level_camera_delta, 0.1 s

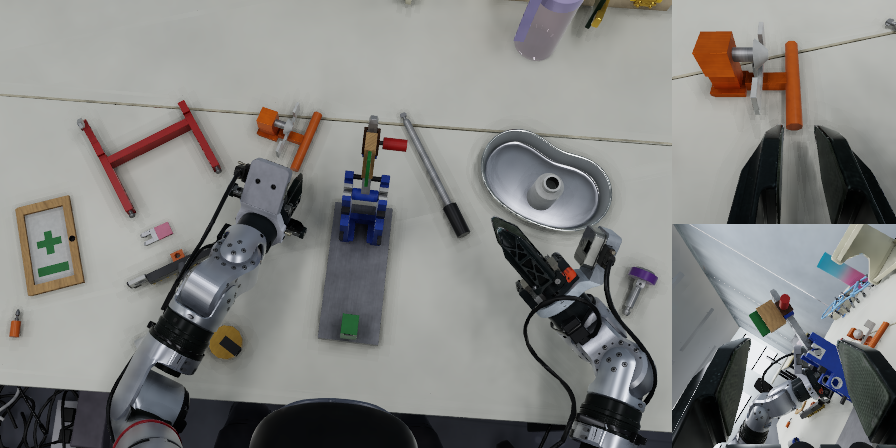R 184 776 228, -66 -32 68, 9 86 50, 55. L -60 898 338, 33 47 82, 93 0 -37, 20. Camera 925, 0 96 29, 100 0 0

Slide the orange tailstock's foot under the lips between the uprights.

R500500500500500500501 L501502506500500500499
